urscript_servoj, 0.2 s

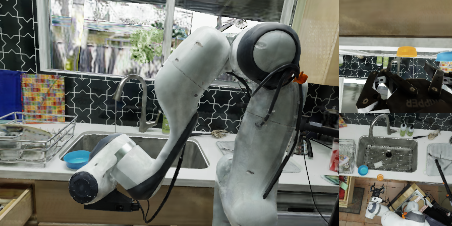R joints 34 -10 1 -156 -77 110 141, 428 35 59, 55 -74 -40, 79 61 -4, 88. Camera -127 486 473, 60 -77 -24, -77 -63 10
servoj([0.5919, -0.1784, 0.0222, -2.7171, -1.3498, 1.9190, 2.4524])
rq_move(1)

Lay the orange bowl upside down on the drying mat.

servoj([0.6015, -0.1627, 0.0178, -2.7250, -1.4007, 1.9169, 2.5240])
